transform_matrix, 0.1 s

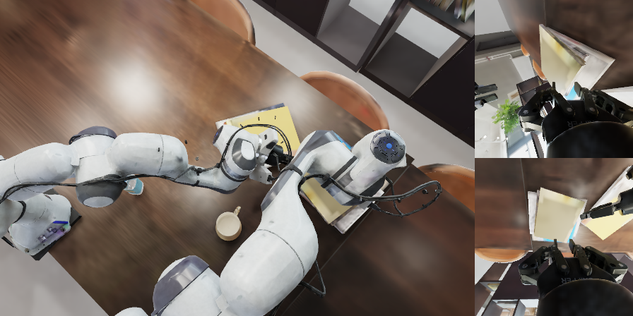R 725 -412 272, 21 0 -98, 1 100 0, 34. L 703 -300 100, 43 -79 -45, 5 51 -86, 51. Camera 300 -326 1198, 24 20 -95, 64 -77 0
right matrix: -0.978 0.006 0.207 0.725 0.006 1.000 -0.002 -0.412 -0.208 0.000 -0.978 0.272; gripper: 0.034
left matrix: -0.903 0.055 0.425 0.703 -0.339 0.514 -0.788 -0.300 -0.262 -0.856 -0.446 0.100; gripper: 0.051

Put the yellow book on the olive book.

right matrix: -0.977 0.040 0.208 0.721 0.041 0.999 0.002 -0.400 -0.208 0.011 -0.978 0.264
left matrix: -0.929 0.130 0.346 0.709 -0.233 0.520 -0.822 -0.229 -0.286 -0.844 -0.453 0.115; gripper: 0.050
